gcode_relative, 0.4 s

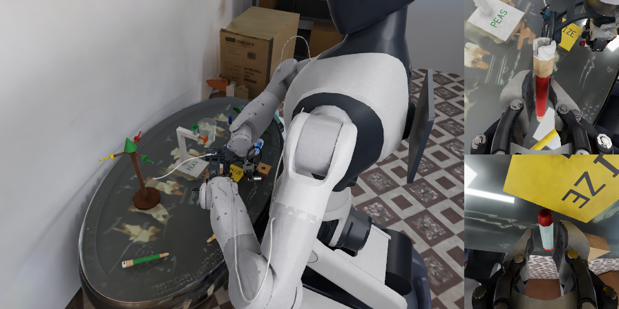R 268 -84 17, -17 -11 -98, 42 -91 4, 23. L 319 98 172, 41 -70 -58, -87 -50 0, 15. Camera -47 700 958, 34 -64 -69, -89 -47 0

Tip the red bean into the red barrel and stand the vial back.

T1 G91 G1 X-3.8 Y10.2 Z0.1 A0.7 B1.6 C-0.3 S24.0
T2 G91 G1 X0.0 Y0.0 Z0.0 A0.0 B0.0 C0.0 S0.0
